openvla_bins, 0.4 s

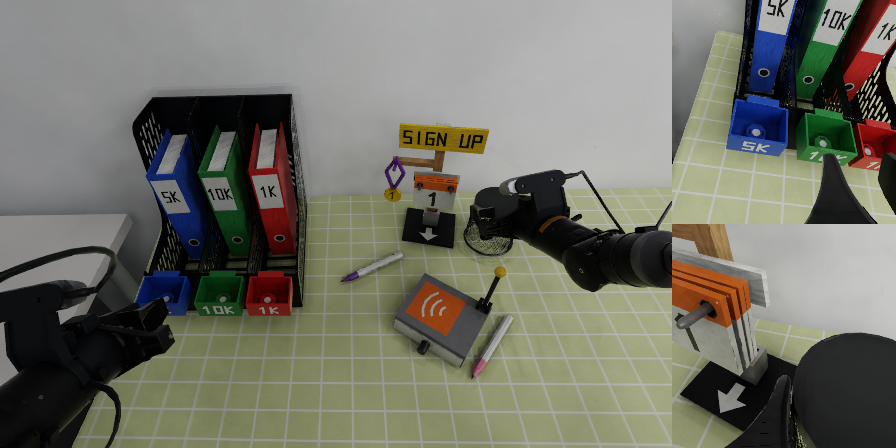R 287 -31 666, -17 -34 92, 97 -21 11, 84. L -222 102 439, 12 -28 95, 96 -20 -18, 26. Camera 591, -5 -67 -74

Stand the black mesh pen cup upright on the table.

164 144 63 98 150 177 185 212 120 126 178 185 177 66
